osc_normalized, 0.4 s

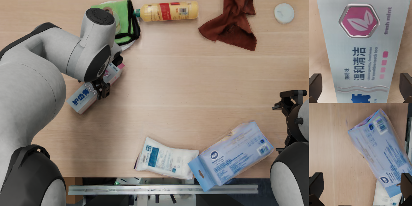R 332 -249 312, 1 1 -100, -100 -1 -1, 85. L 492 257 35, -33 29 -90, -68 -73 1, 85. Camera 281 22 902, 18 2 -98, 0 -100 -2

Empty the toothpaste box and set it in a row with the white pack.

[0.000, 0.000, 0.000, 0.000, 0.000, 0.000, -1.00, -0.007, 0.005, -0.020, 0.002, 0.005, -0.007, 0.03]
